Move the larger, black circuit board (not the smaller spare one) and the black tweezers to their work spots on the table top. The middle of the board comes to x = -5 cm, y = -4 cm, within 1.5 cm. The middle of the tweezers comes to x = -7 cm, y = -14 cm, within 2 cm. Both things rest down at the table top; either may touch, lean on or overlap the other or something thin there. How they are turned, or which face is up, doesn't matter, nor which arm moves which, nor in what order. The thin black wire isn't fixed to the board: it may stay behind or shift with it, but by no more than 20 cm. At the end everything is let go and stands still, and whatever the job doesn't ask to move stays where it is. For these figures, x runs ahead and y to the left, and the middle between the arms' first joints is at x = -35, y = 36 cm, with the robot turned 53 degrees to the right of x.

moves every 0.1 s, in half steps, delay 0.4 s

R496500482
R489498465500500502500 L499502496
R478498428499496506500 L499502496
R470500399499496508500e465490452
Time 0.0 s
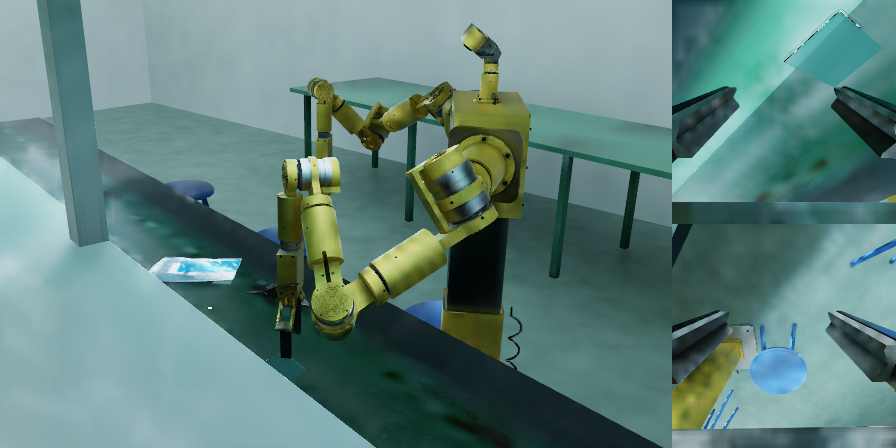C520 R492691819500600501518499598092e534640845 L479692574499600498512503599091e502645536

R465500380499494508494e460486441
R463496380501492510494
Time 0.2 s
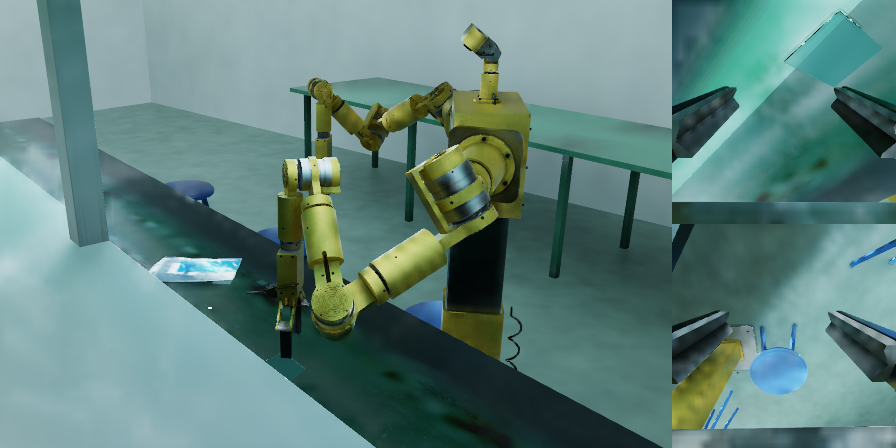C520 R492691818500600501519499598092e534640844 L479692574499600498512502599091e502645536

R462498370500492512493
R464500368498492512500
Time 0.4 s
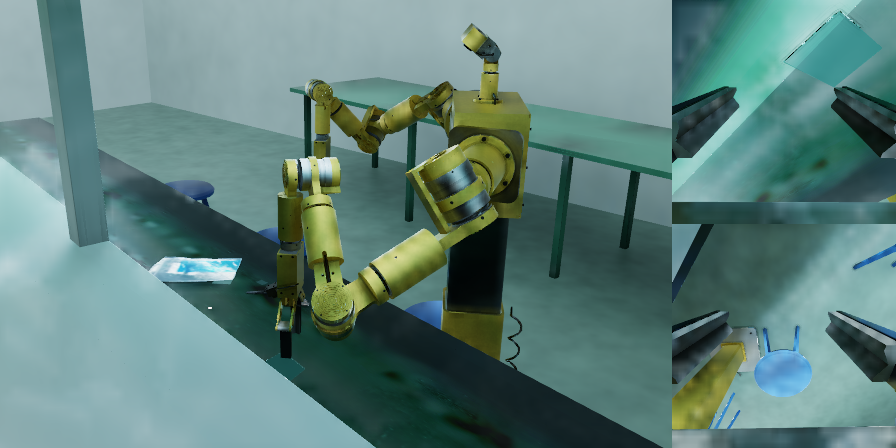C520 R489691809497600502518499598092e530640839 L479692574499600498512502599091e502645536

R466500367498492512495e471490419
R466500369500490514500e475486419
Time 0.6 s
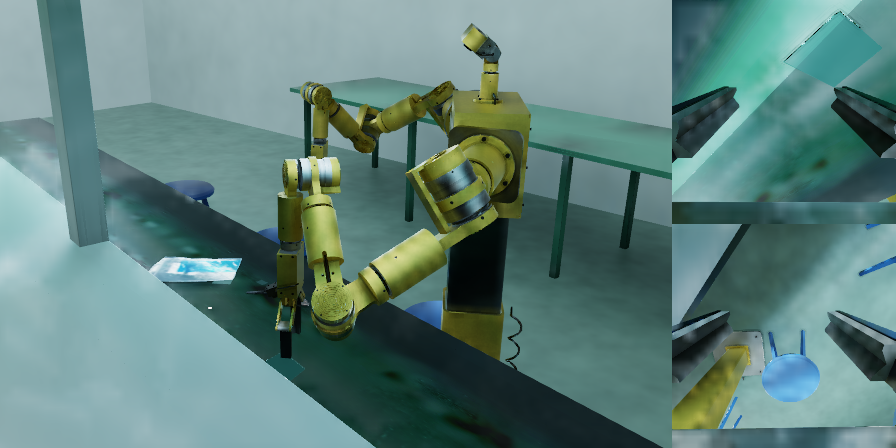C520 R485691797494600502517499599089e526640832 L479692574499600498512502599091e502645536

R464500374502490516494
R466502369500490514500
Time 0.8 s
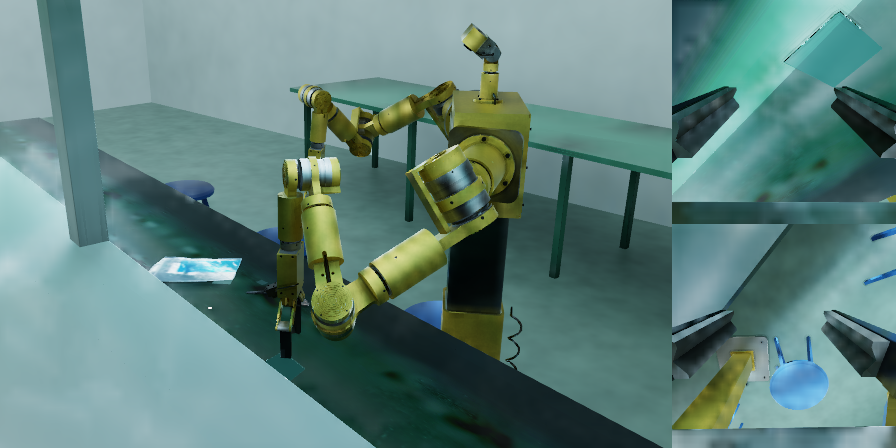C520 R481692784489599502515499599086e522640823 L479692574499600498512502599091e502645536

R468504369500490514495
R470504371500492514500
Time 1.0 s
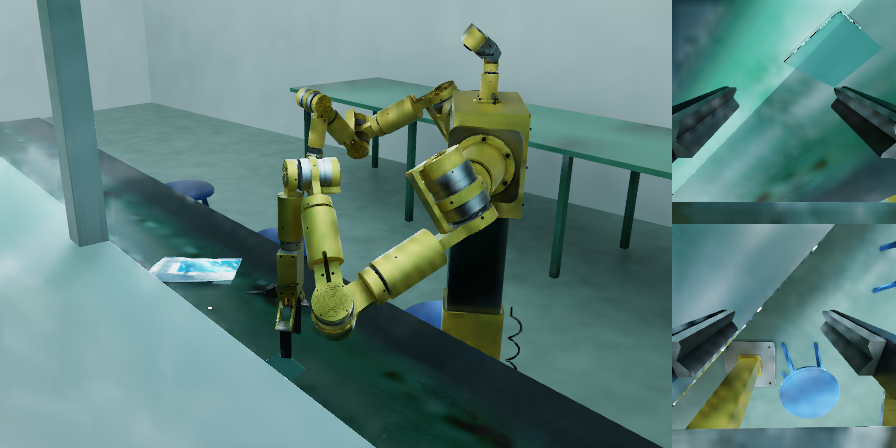C520 R477692771484599502512500599083e520639814 L479692574499600498512502599091e502645536

R470506369500492514495
R470506369500490514500
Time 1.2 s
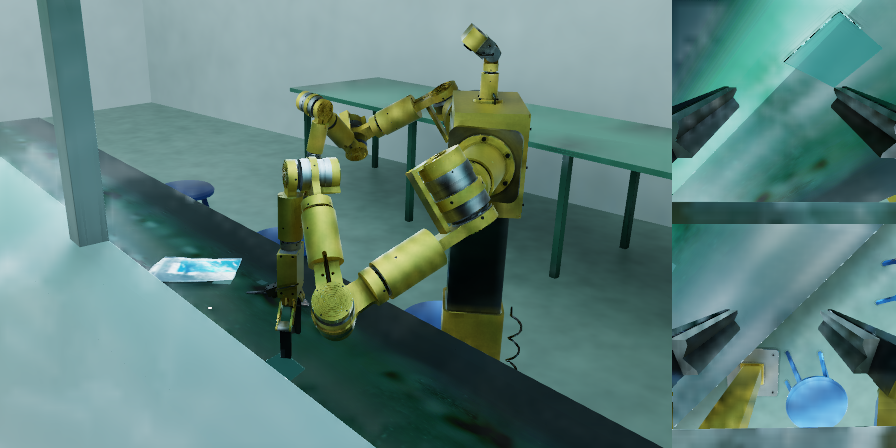C520 R472693758478598502509500600080e518639804 L479692574499600498512503599091e502645536

R472508369500490512495
R472510371500494512500
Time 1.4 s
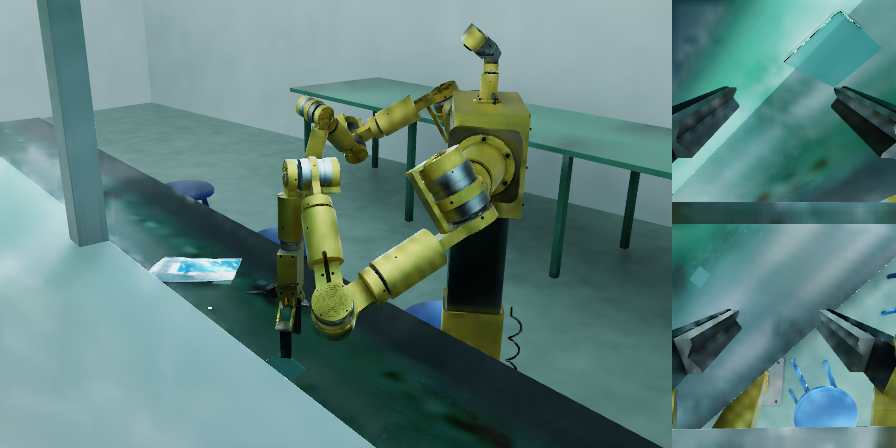C520 R468694745473596502506500600078e517638794 L479692574499600498512503599091e502645536

R475516374499494510500
R477518376499492508500
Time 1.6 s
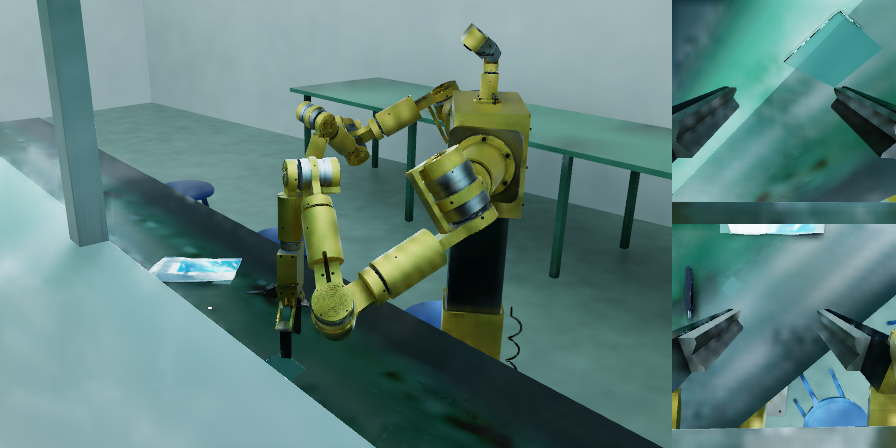C520 R464695732467594502504500600075e518637784 L479692574499600498512503599091e502645536

R484524401499494506500
R491528422499496506500
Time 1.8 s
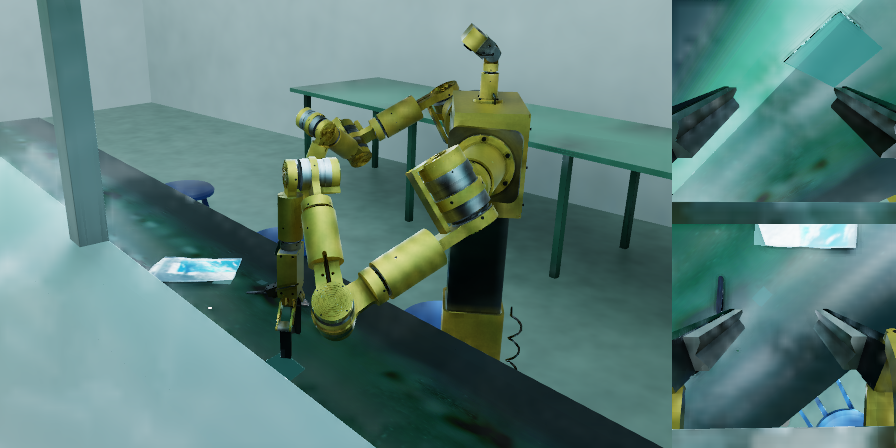C520 R460696719462593501501499600072e520635774 L479692574499600498512503599091e502645536

R497528460
R506524485
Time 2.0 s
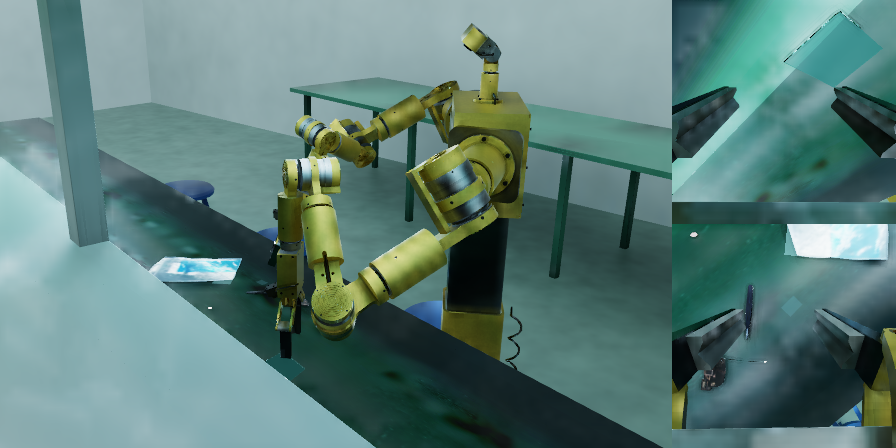C520 R457697709459591500500499600072e522633767 L479692574499600498512503599091e502645536

R503514495
R502504498
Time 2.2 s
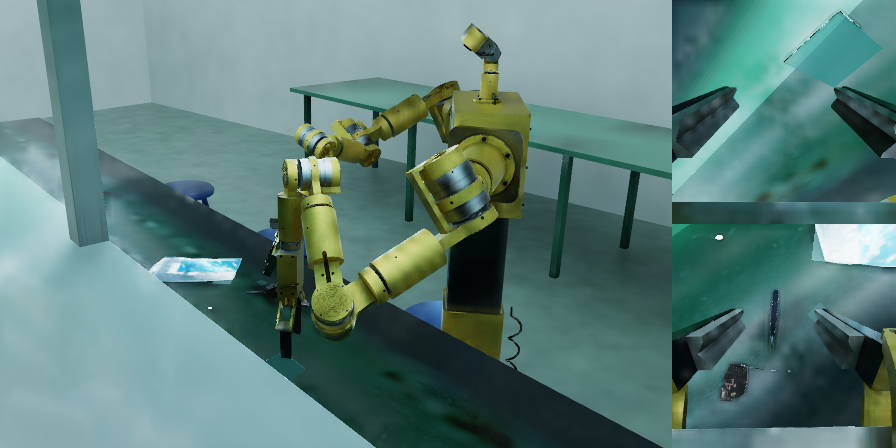C520 R453701697456590500497499600072e525630757 L479692574499600498512503599091e502645536

hold
hold
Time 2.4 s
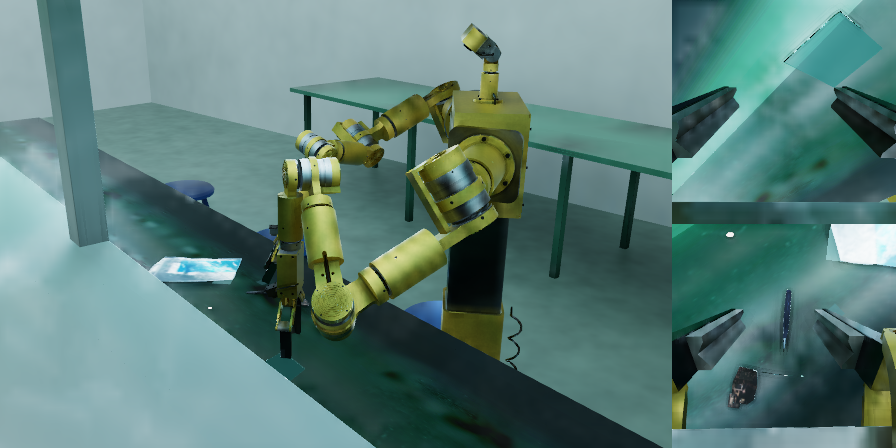C520 R453703693455589499496499600072e527629754 L479692574499600498512503599091e502645536

hold
R494508503498500502494
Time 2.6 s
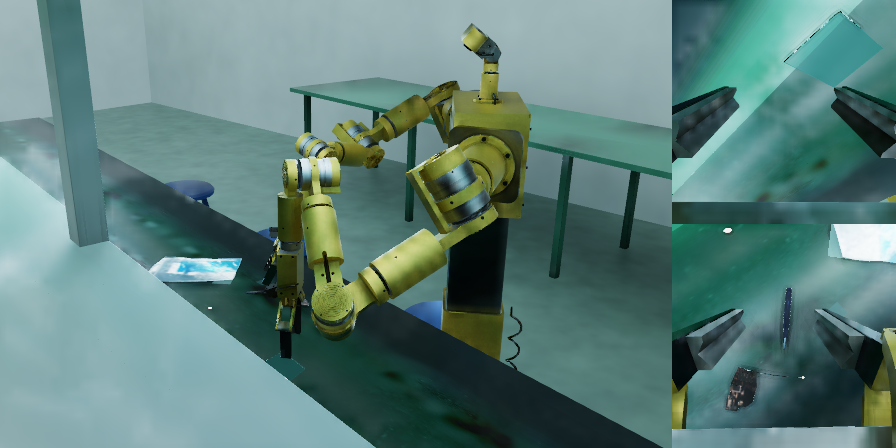C520 R453705693455589499496499600072e527630754 L479692574499600498512503599091e502645536

R487516510498498502494
R487528512500498500489
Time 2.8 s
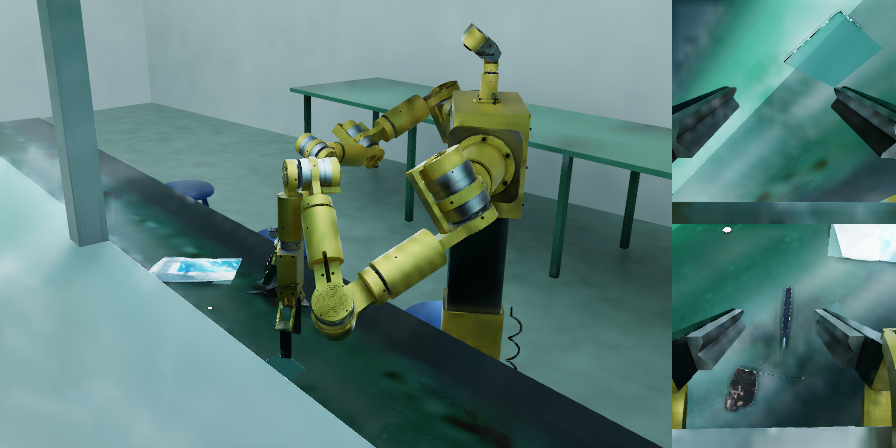C520 R453705694455589499496499600072e527630754 L479692574499600498512503599091e502645536

R487534512500498500489
R495530507500498500489
R497526506500498498489
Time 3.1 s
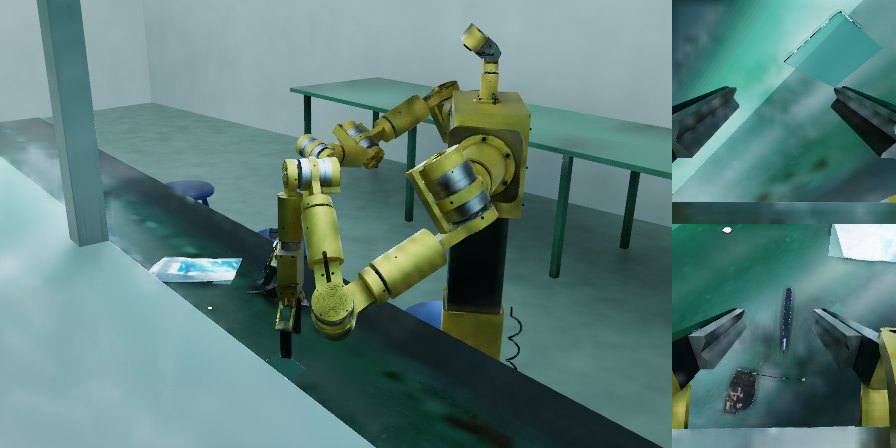C520 R453706694454589499496499600068e527631754 L479692574499600498512503599091e502645536

R500518502500500498489
R500512502500502500490
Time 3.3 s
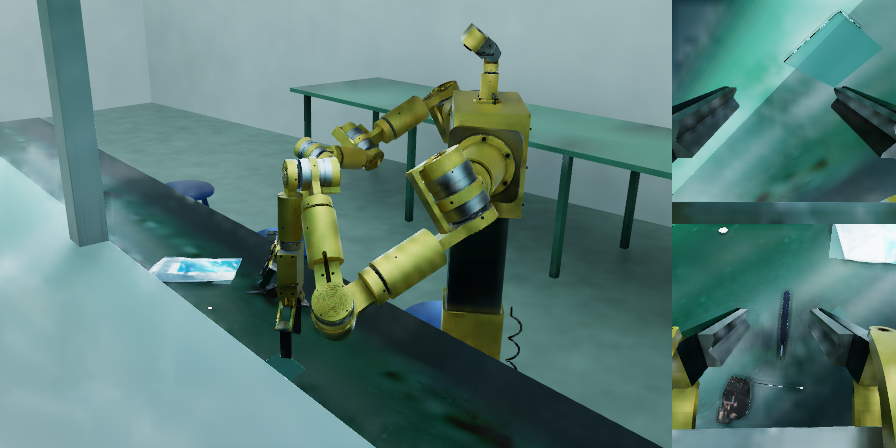C520 R451709695454589498495500600061e527633756 L479692574499600498512503599091e502645536

R500506498500500500495
hold
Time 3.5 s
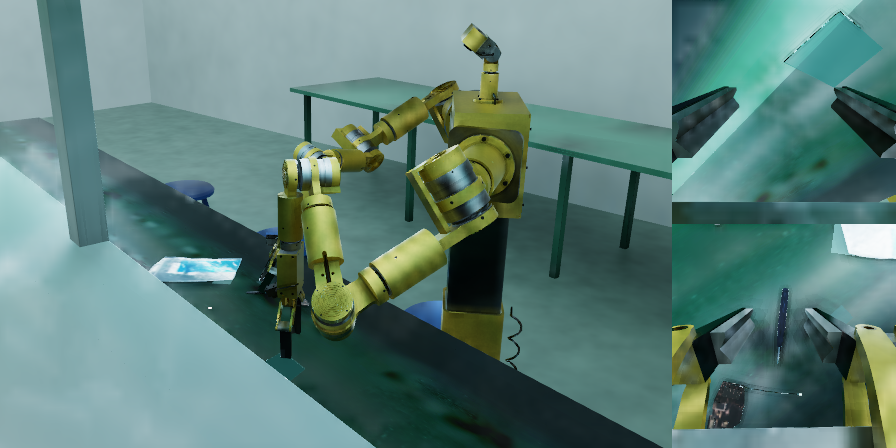C520 R450712695454589497494500600053e527634757 L479692574499600498512503599091e502645536

hold
hold
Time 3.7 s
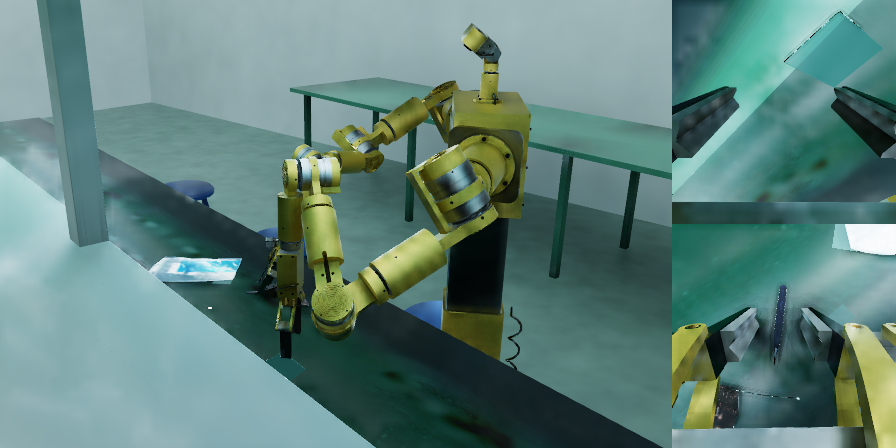C520 R450713696454589498494499600044e527635757 L479692574499600498512503599091e502645536

hold
R500498500500500500494
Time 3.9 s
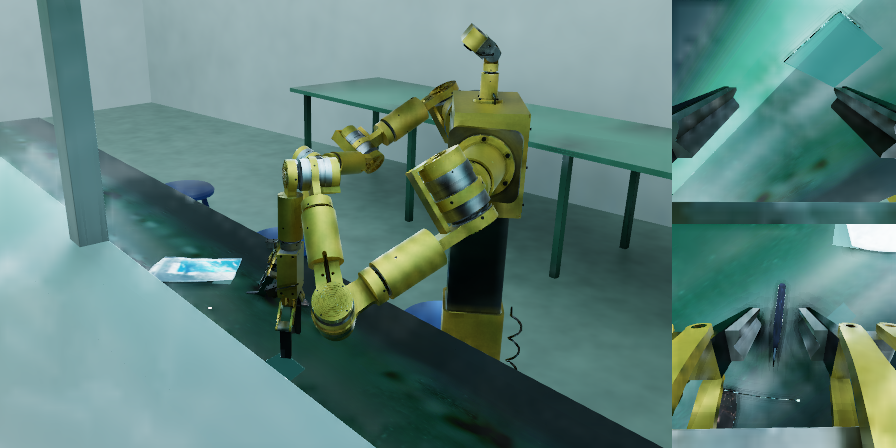C520 R450714696454589498494499600041e527635757 L479692574499600498512503599091e502645536

R502500500500500500494
R500500500500500500492
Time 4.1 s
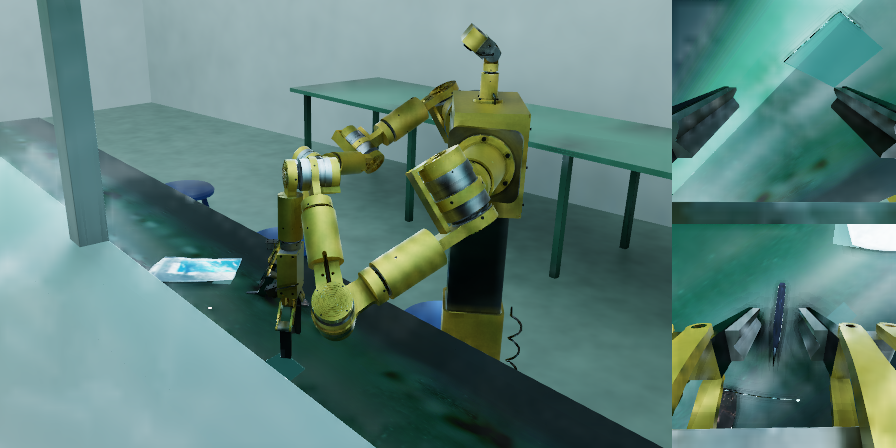C520 R450714696455589498494499600041e527635757 L479692574499600498512503599091e502645536

R500500500500500500495
hold
hold
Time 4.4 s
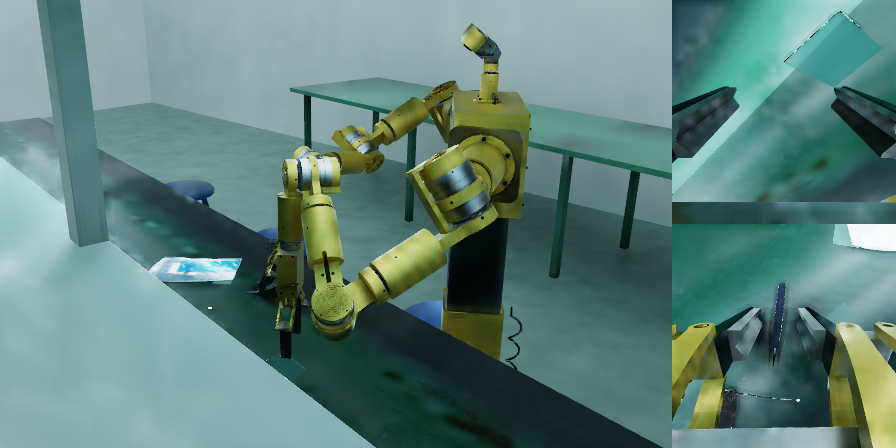C520 R450714696455589498494499600038e527635757 L479692574499600498512503599091e502645536

hold
hold
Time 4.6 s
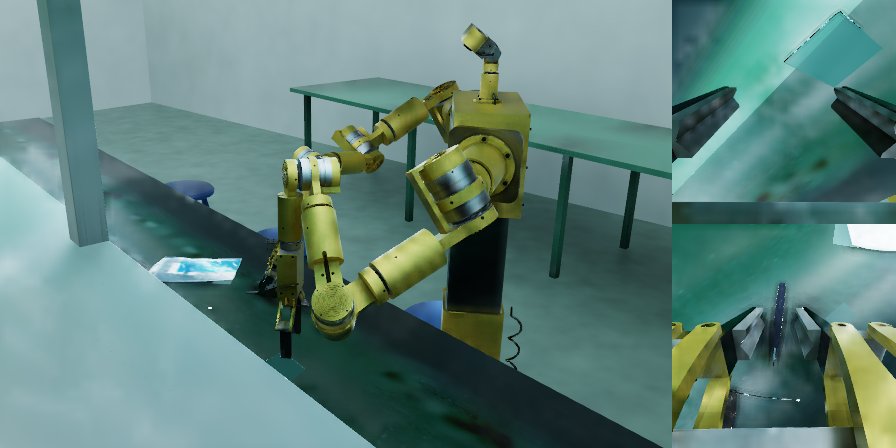C520 R450714696455589498494499600033e527635757 L479692574499600498512503599091e502645536

R500500500500500500494
R500500500500500500494
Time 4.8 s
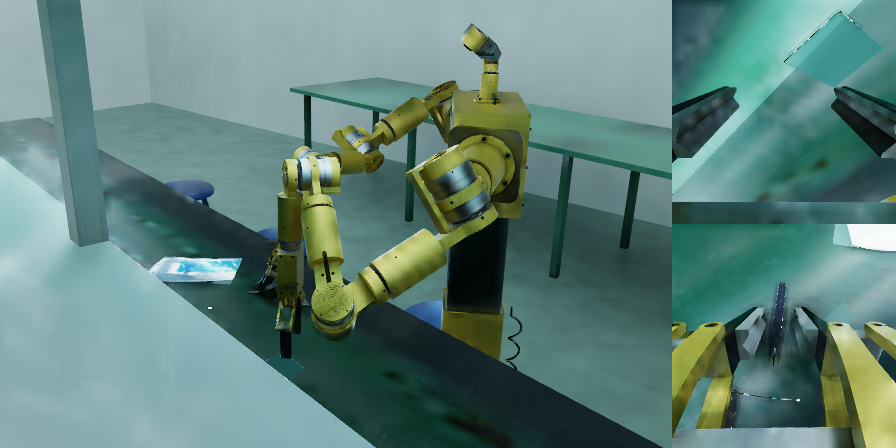C520 R450714696455589498494499600032e527635757 L479692574499600498512503599091e502645536

R500500500500500500489
R500500500500500500489
R500500500500500500489
R500500500500500500491
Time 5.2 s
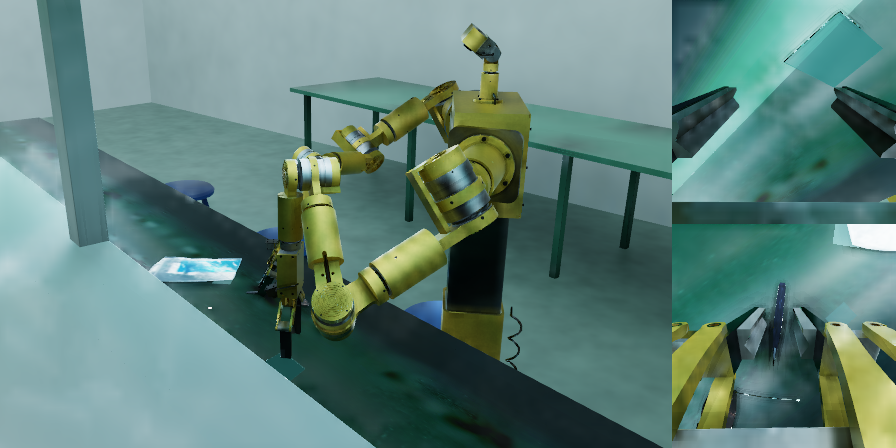C520 R450714696455589498494499600028e527635757 L479692574499600498512503599091e502645536

R500500500500500500493
R500500500500500500494
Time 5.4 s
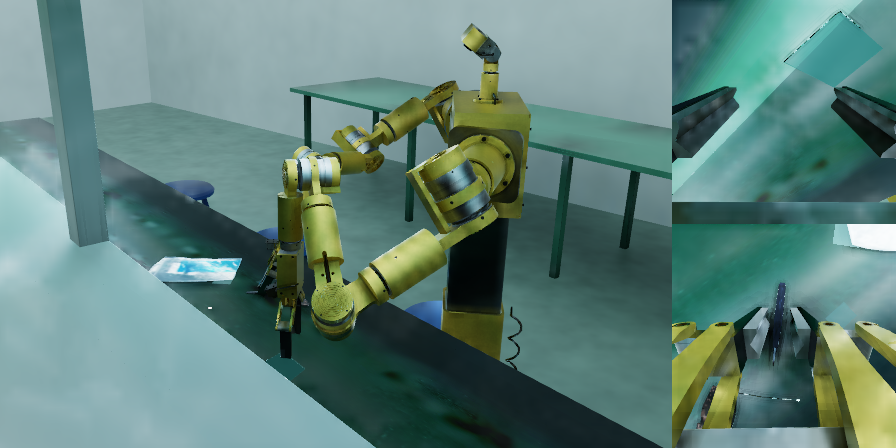C520 R450714696455589498494499600021e527635757 L479692574499600498512503599091e502645536

R500500500500500500495
R500500500500500500495
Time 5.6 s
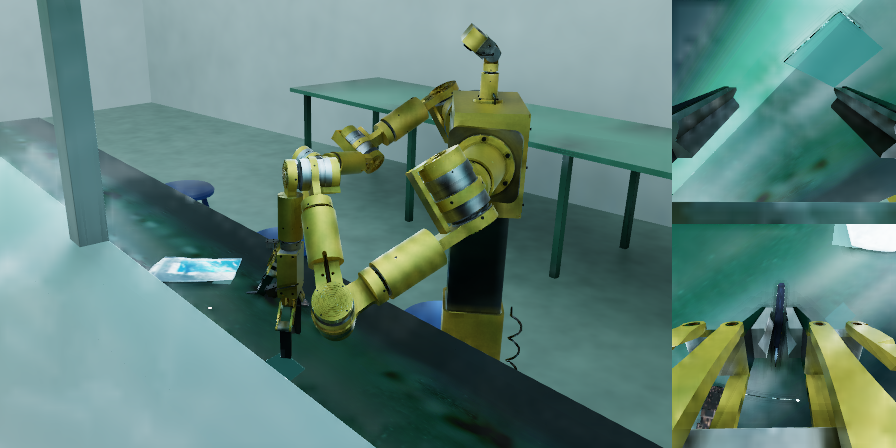C520 R450714696454589498494499600013e527635757 L479692574499600498512503599091e502645536

R500494500500500500504
R500486500
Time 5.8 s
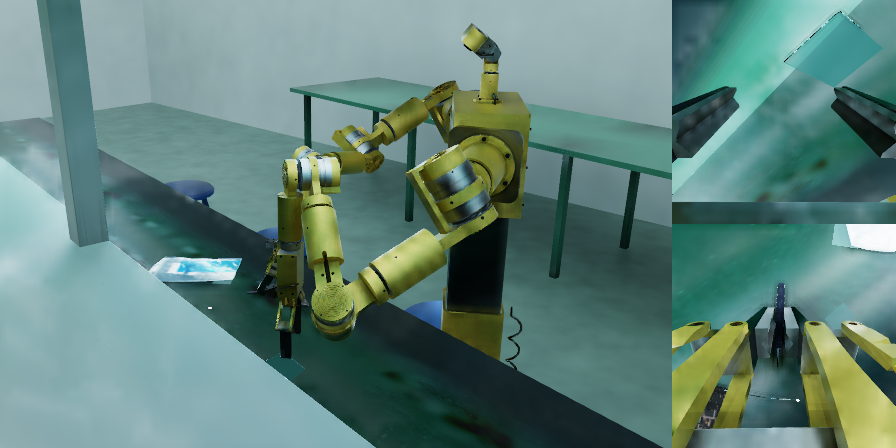C520 R450714696454589498494499600010e527635757 L479692574499600498512503599091e502645536

R499474506
R495462511
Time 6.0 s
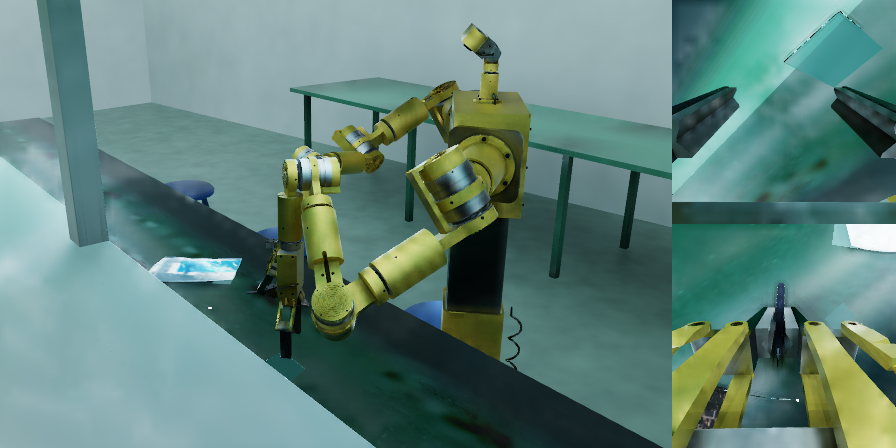C520 R450714696454589498494499600010e527635757 L479692574499600498512503599091e502645536

R494470515
R494480515
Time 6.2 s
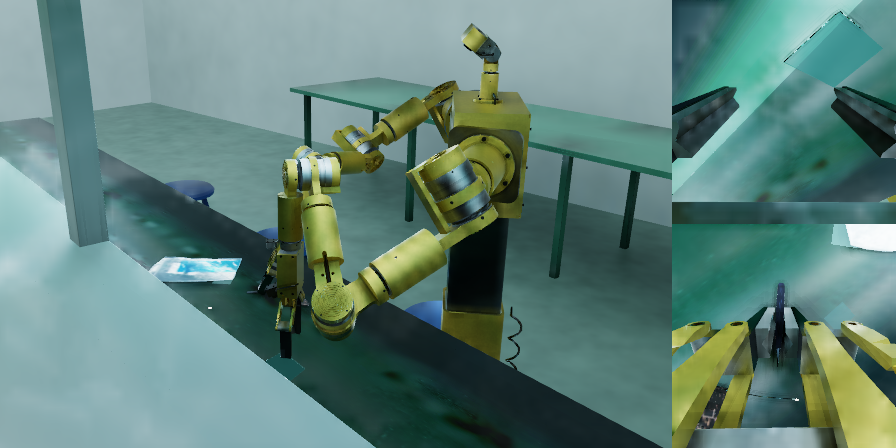C520 R450714697455589498494499600010e527634757 L479692574499600498512503599091e502645536

R495492511
R496498503
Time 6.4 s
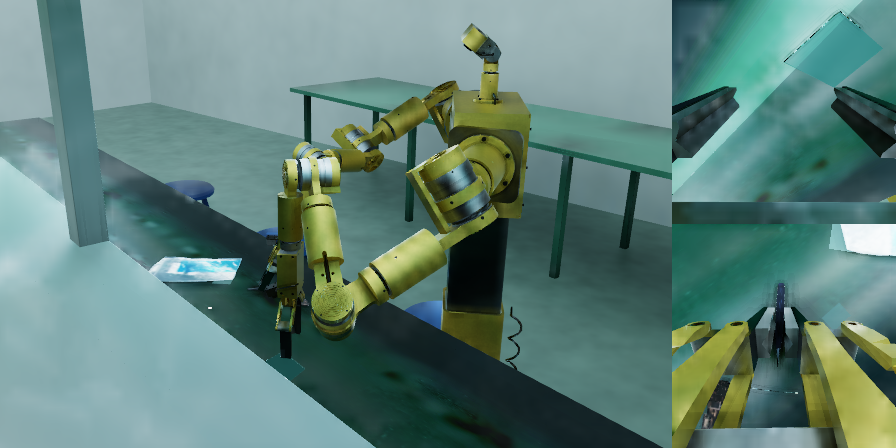C520 R451711697455589498494499600010e526634757 L479692574499600498512503599091e502645536

hold
hold
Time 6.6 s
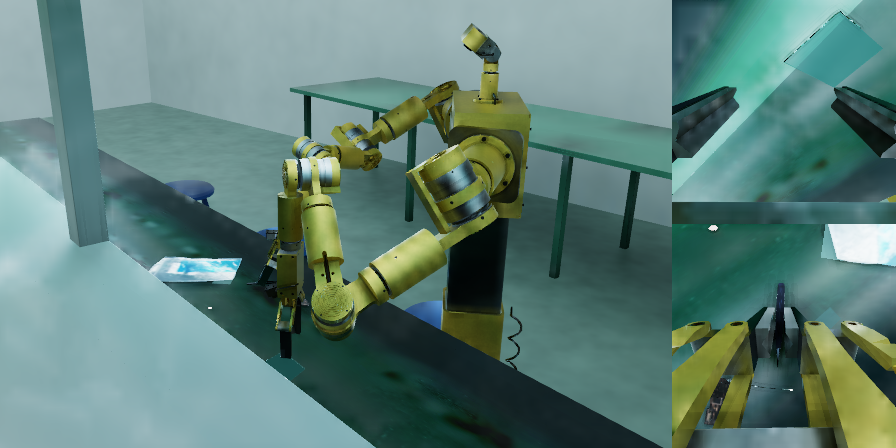C520 R450708698455589498494499600010e525633759 L479692574499600498512503599091e502645536

hold
R497496521
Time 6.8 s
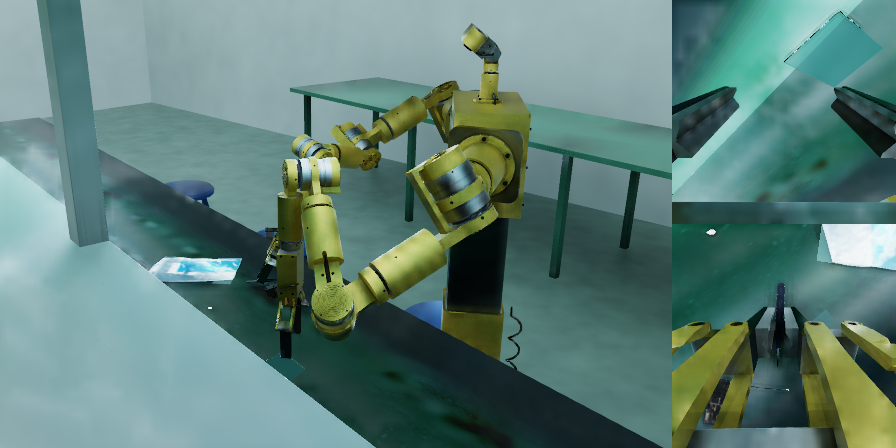C520 R450707699455589498494499600010e525633759 L479692574499600498512503599091e502645536

R493494539
R482500577
R478506606
R477520600
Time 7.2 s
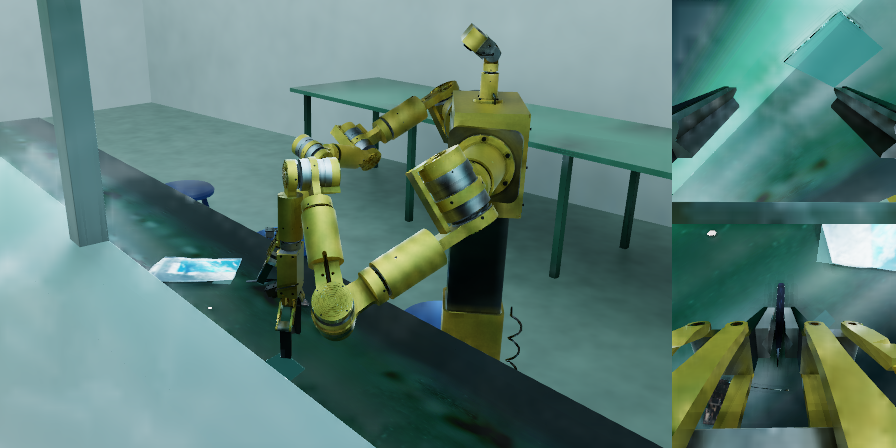C520 R450707699455589498494499600010e525634760 L479692574499600498512503599091e502645536

R483528579
R493530549
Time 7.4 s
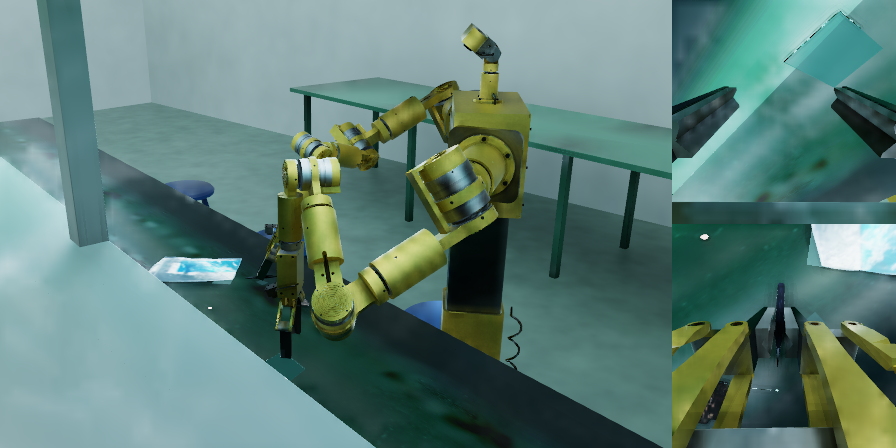C520 R449706702455589498494500600010e524635763 L479692574499600498512503599091e502645536

R494528529
R498522516
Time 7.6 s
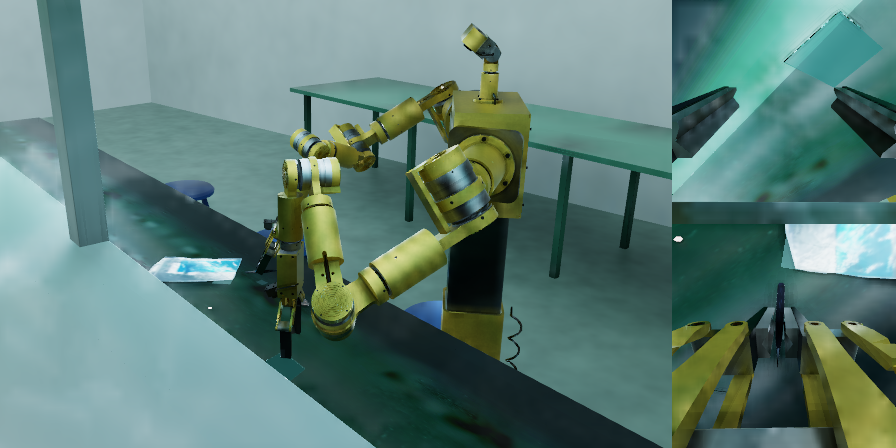C520 R447707715454589497494500600010e521639774 L479692574499600498512503599091e502645536

R499518508
R501510504500500500519
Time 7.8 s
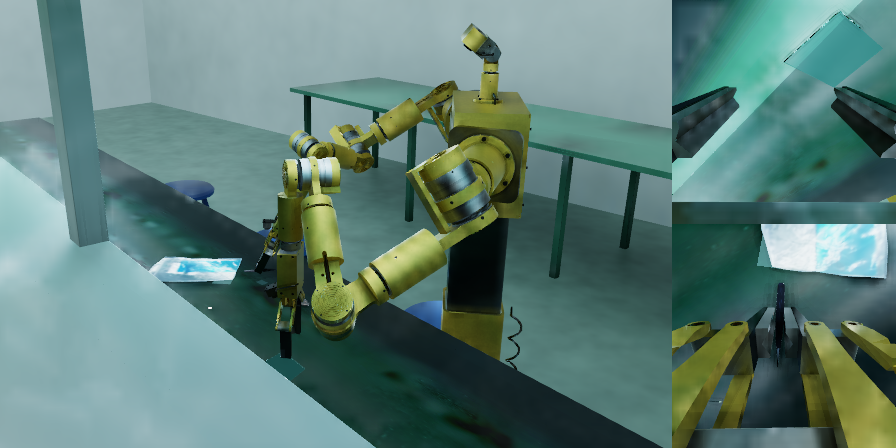C520 R446709721454589498494500600010e521642780 L479692574499600498512503599091e502645536

R500502502500500500519
R500500502500500500514
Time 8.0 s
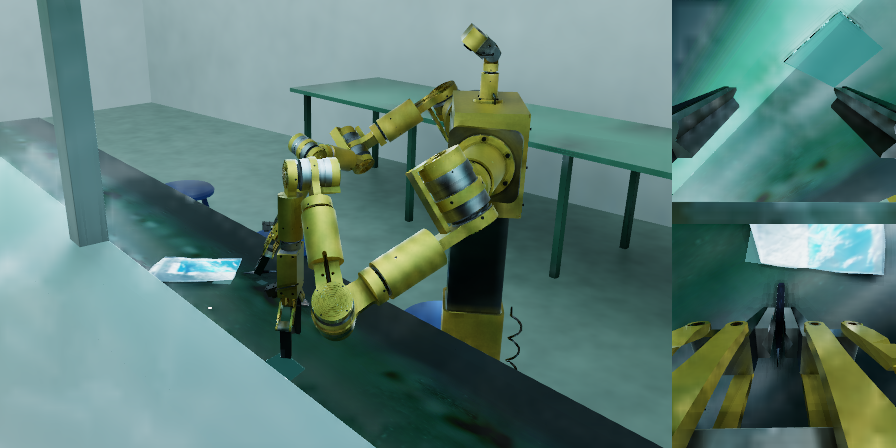C520 R445712724454589498494499600010e521643782 L479692574499600498512503599091e502645536

hold
hold
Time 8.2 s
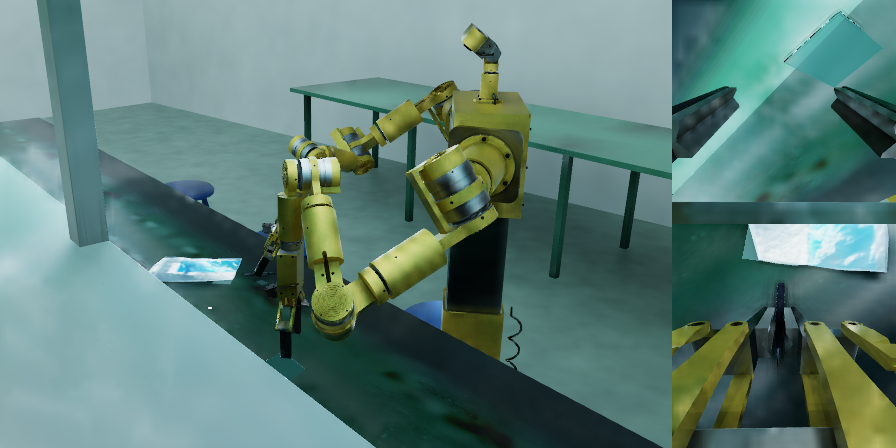C520 R445713724454589498494500600012e522644783 L479692574499600498512503599091e502645536

hold
hold
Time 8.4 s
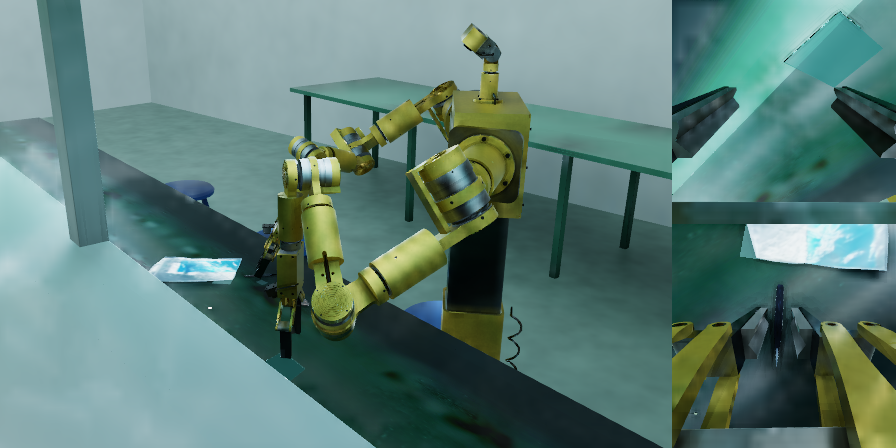C520 R445714724454589498494499600025e522644783 L479692574499600498512503599091e502645536

R502490500500498498500 L500500518
R502478502501496496500 L499500536500500502500
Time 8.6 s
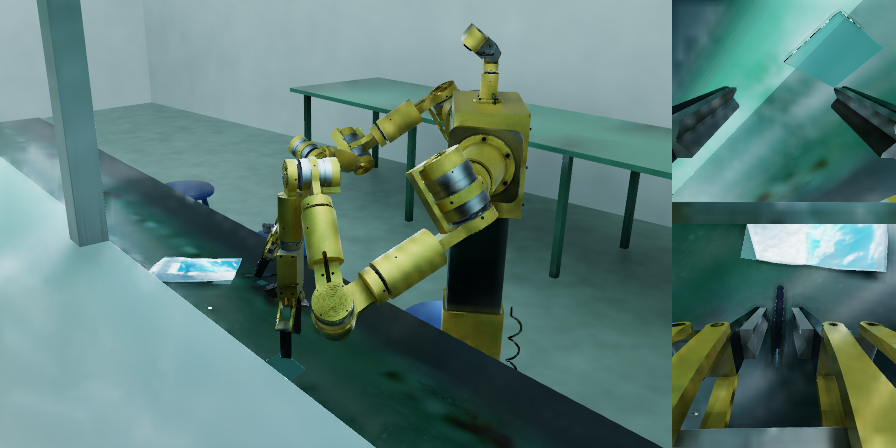C520 R445713724454589498494500600027e522644783 L479692574499600498512503599091e502645536

R516456510503490494500 L496500575501502506500e474480530
R530440514503486490500 L496500605503504510500e462474548
R555438533502484488500 L496500616502506512494
R579436546504480485500 L498502630502506512494
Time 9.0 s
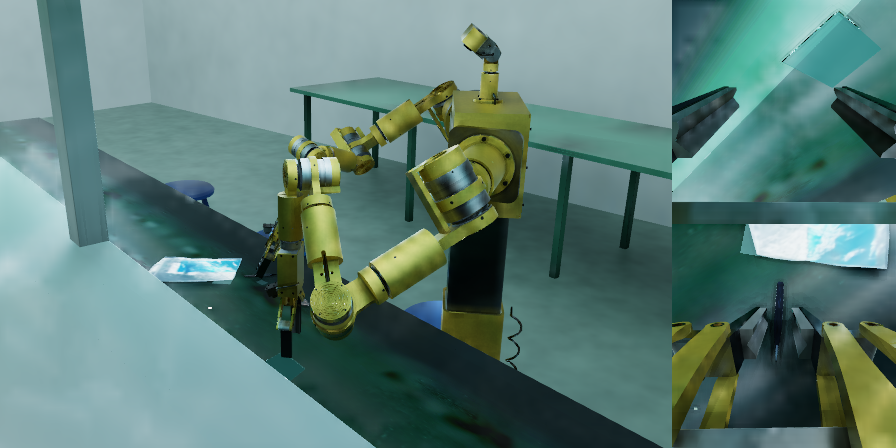C520 R446713724456590498493499600027e521643784 L479692576499600497511503599091e501644538

R595448560504478485500 L499502637504506514491e463484598
R605458562504478485500 L499502637504506514495e471480595
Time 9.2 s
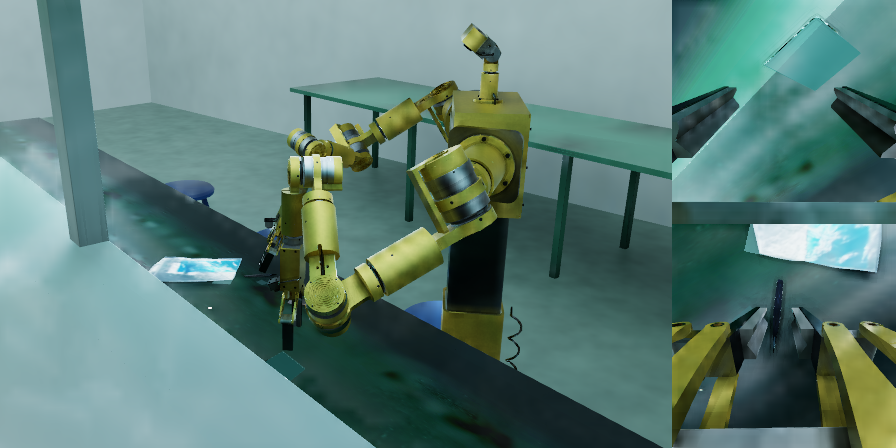C520 R449708726460591497488498599027e520641785 L479692586497600498511502599091e498643542

R610472568506480485500 L496504630502506516494
R612478565504480485500 L498506633504506518500
